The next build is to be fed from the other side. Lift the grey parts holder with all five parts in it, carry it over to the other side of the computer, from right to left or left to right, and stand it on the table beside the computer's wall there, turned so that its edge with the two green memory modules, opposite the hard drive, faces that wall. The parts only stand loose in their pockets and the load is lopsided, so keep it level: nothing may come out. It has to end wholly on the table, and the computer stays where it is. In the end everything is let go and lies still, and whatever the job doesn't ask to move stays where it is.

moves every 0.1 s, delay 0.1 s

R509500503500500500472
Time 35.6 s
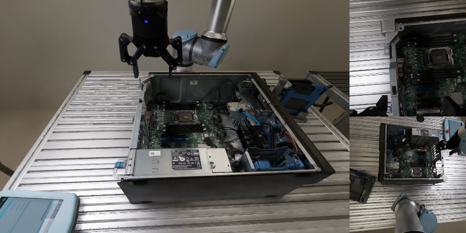C546 R488558343499600503600501496086

R517500506500500500472
R535500513500500500472
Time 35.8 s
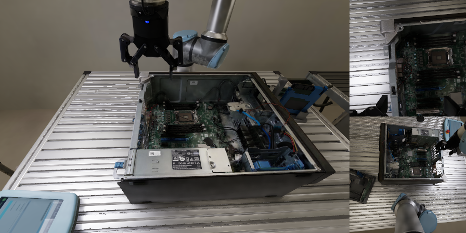C546 R489558343499600503600501496079

R545500517500501500487
R557500521500502500500
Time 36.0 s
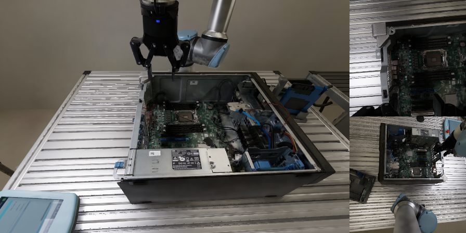C546 R495558345499600503600501495058

R561499522499503500500
R564499523499504500500
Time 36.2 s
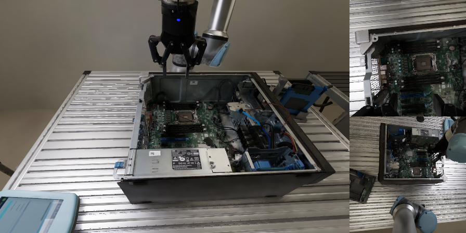C546 R506558349499600503600501494058

R565499524499504500500
R564500524500504500500
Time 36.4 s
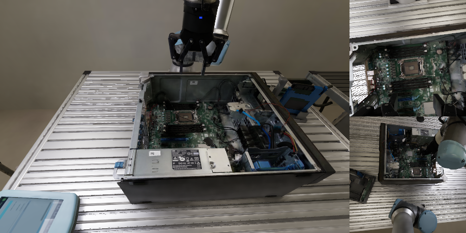C546 R518558353499600502600501491058

R564500524500504500500
R564500523499504500500
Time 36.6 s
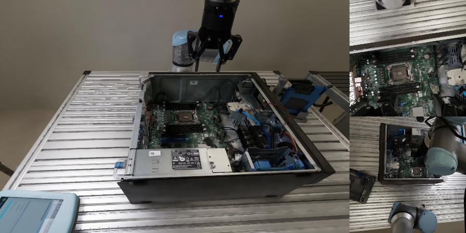C546 R529558357499600502599501489058

R565500524499505499500
R565500524499504499500
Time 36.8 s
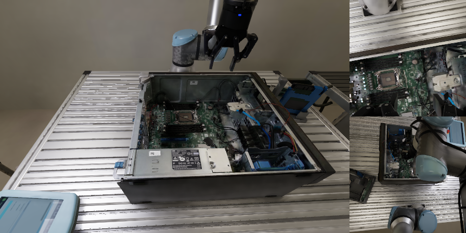C546 R541558362499600502599501486058

R564500524500505500500
R564500523499504500500
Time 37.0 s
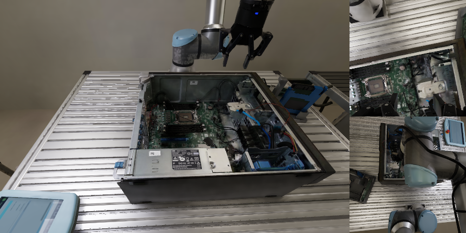C546 R553558366500600502599501483058

R564499522499505500500
R564499523499504500500
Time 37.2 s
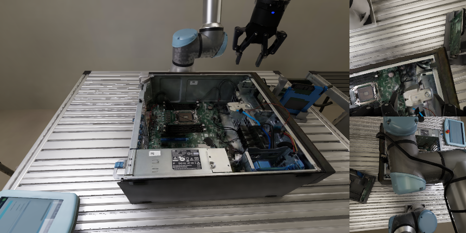C546 R565558370499600501598501480058

R564499523500504500500
R564500523499504500500
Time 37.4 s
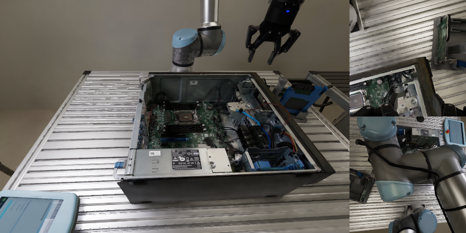C546 R576558374499600501597501477058

R564500523499504500500
R565503523499504500500
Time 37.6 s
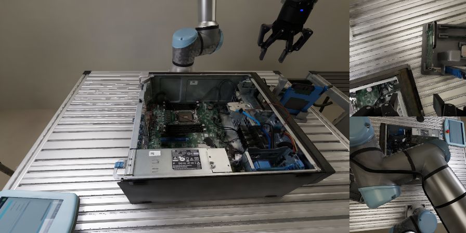C546 R588558378500600501597501475058

R564506523
R556515520
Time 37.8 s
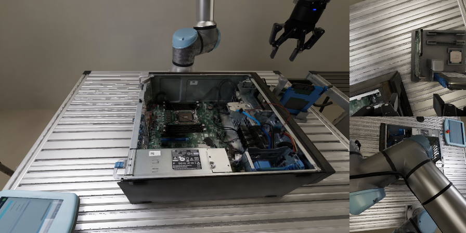C546 R600558383499600500596501472058

R548521518500501500500
R529523510
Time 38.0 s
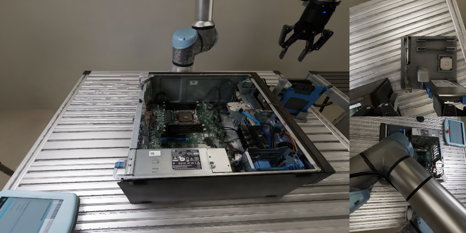C546 R610561386499600500596501472058

R517521505
R505513501
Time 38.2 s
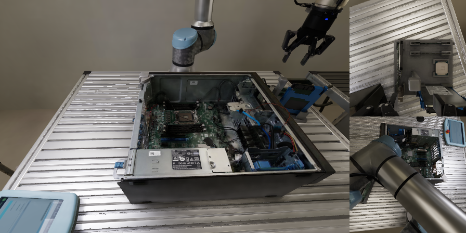C546 R615565388499600500596501471058

R502506501
hold
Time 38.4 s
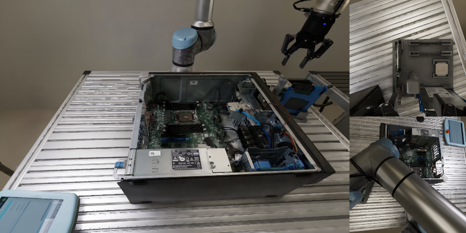C546 R616568388499600500596501471058

hold
R500508501
R500515501
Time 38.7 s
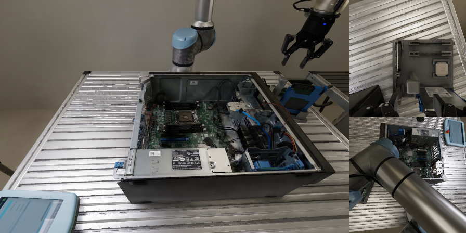C546 R616568388499600500596501471058

R501527501500499500500
R501534501
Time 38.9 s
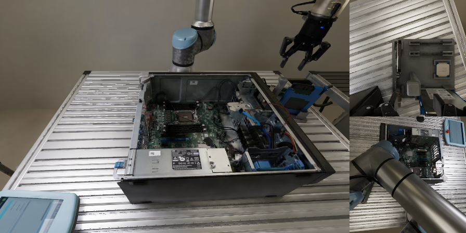C546 R616571388500600500596501471058

R500539502
R500539501
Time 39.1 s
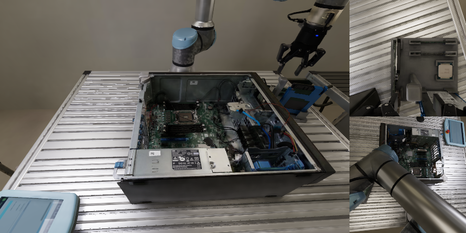C546 R616578388499600500596501472058

R500530501
R501522500
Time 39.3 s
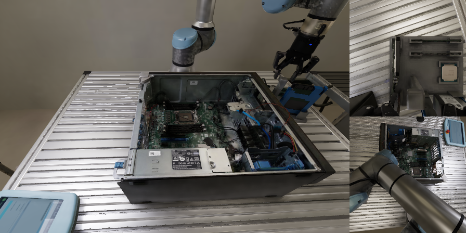C546 R616584389499600500596501472058

R500509500500499500460
R500504500500499500460
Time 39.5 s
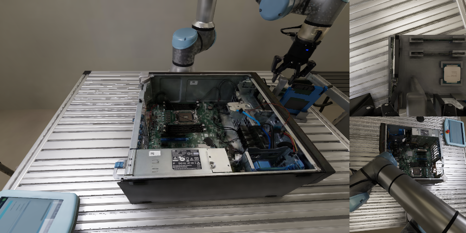C546 R616588389499600500596501472058

R500500500500499500460
R500500500500500500460
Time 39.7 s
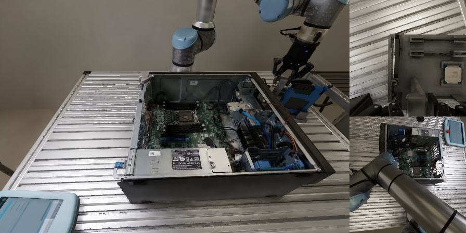C546 R616588389499600500596501473036

R500500500500500500470
R500500500500500500470
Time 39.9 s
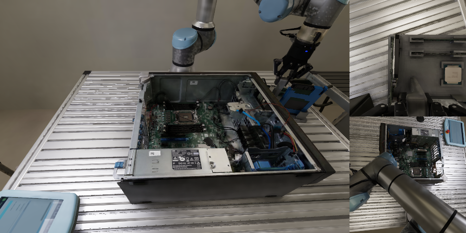C546 R616588389499600500596501473030

R500500500500500500470
hold
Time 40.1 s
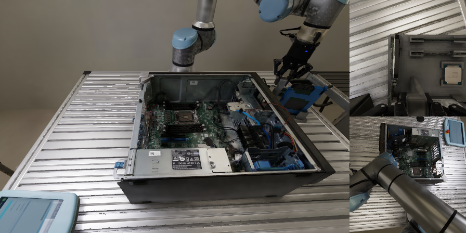C546 R616588389499600500596501473030

R500498500
R500497500
R500489500
R501482499498500499490
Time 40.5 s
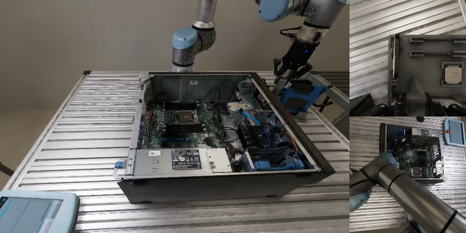C546 R616588389499600501596501473030

R502472498497500499490
R502469499496500500490
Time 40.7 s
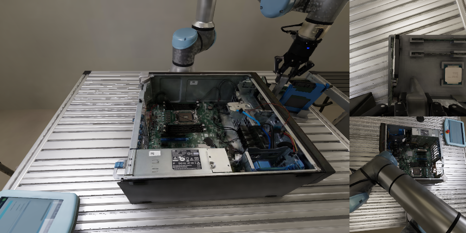C546 R616585389499600500596501473030

R502469498497500501490
R501474499
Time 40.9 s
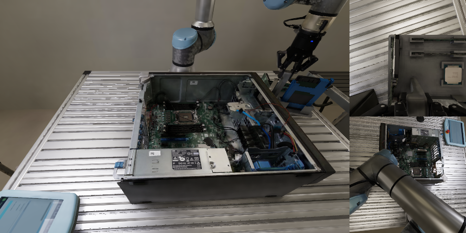C546 R616579389499600498596501472030

R501483499498500500490
R501489499
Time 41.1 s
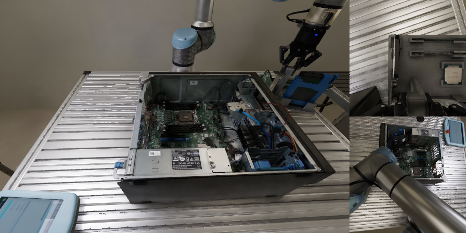C546 R616575389498600497596501472030

R501495499
R501497499
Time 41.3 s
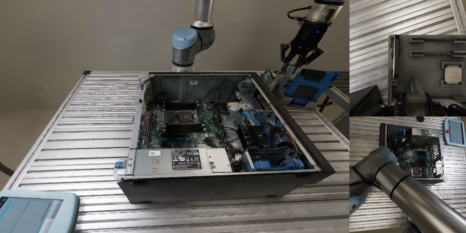C546 R616574389498600496596501472030

R501497499
R501497499
R501498499
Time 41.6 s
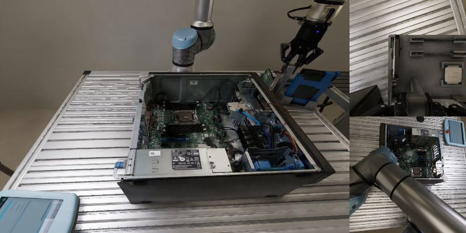C546 R616574389498600496596501472030

hold
hold
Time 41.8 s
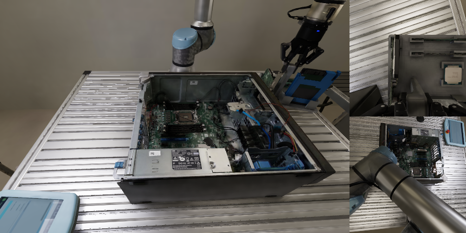C546 R616573389498600496596500472030

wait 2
R500497500
R500495500
R500483500
R500473500
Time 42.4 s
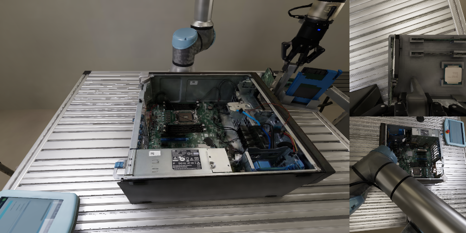C546 R616572389498600496596500472030

R501456500
R500448500
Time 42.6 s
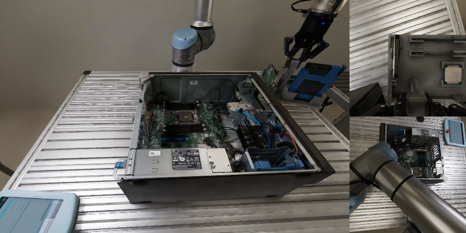C546 R616566388498600496596500472030

R500439500
R499438500
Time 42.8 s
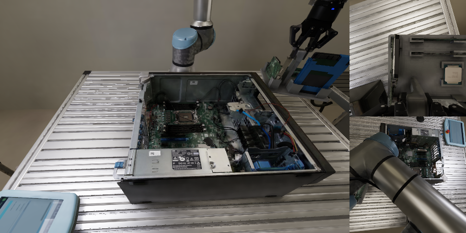C546 R616556388498600496596500473030

R496441500
R494445499500501500490
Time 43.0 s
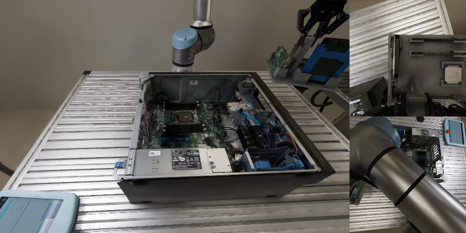C546 R616545388498600496596500473030

R488459498500502500490
R486470497500503500490
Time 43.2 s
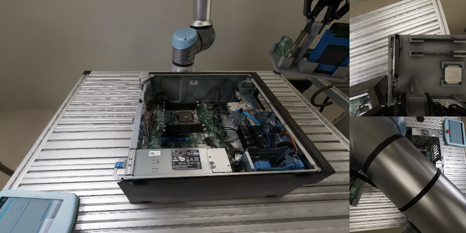C546 R615535388498600496596500472030

R479486496500504500490
R476492495500505500490
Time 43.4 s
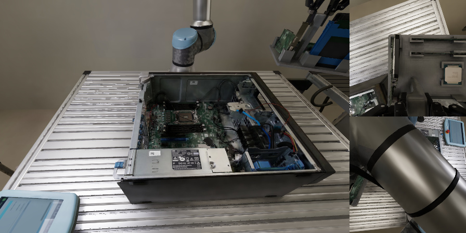C546 R612531388498600496595500470030

R469499494500506500490
R466501493501506500490
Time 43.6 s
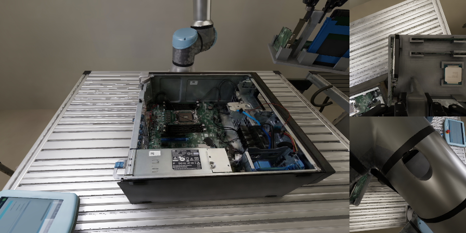C546 R607529387498600495594500467030

R460501492500507500490
R457501491500508500490
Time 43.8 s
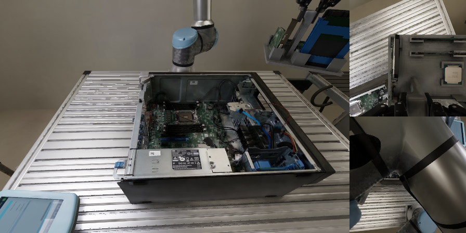C546 R601529385498600496593500463030

R451501490500509500490
R448501489501510500490
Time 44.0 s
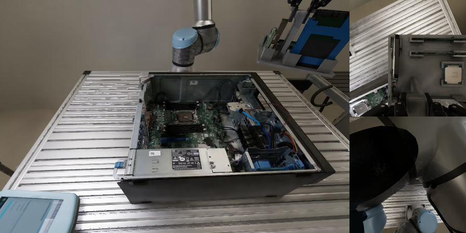C546 R593529384498600495591500458030

R443501488501511500490
R440501487501511500490
